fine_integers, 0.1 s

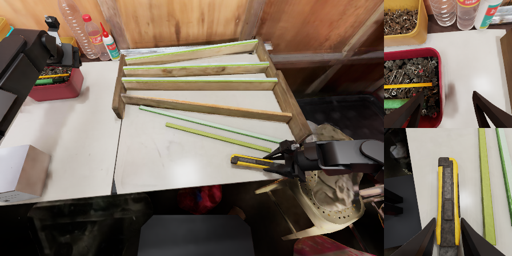R 397 -210 28, 15 70 -70, 98 -20 1, 34. L 738 461 134, 56 16 -81, 8 -99 -14, 66. Base. Camera 219 25 535, 52 0 -85, 0 -100 0
39749,-20993,2794,-19472,-16035,-8233,3354,73815,46074,13379,-28482,-587,-8934,6565,0,0,0

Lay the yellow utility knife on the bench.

39815,-20949,1906,-19508,-15982,-8232,2068,74331,47306,12927,-28315,-1350,-8671,6616,0,0,-6
